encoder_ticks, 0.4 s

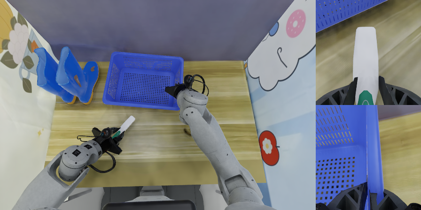R joints -79 -68 64 -111 77 45 -64, 498 -131 109, 68 5 -73, -12 -98 -18, 2. L joints 127 -39 -83 -132 -30 35 -4, 300 132 66, 55 -45 -71, -63 -77 0, 26. Camera 142 -8 856, 33 -3 -94, -3 -100 2
1152,1271,2780,781,2920,2561,1320,2,3496,1603,1105,545,1701,2447,2000,26

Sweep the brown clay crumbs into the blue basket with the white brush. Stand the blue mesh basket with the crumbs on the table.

1002,1506,2928,698,3007,2524,1468,0,3496,1603,1105,545,1701,2447,2000,0
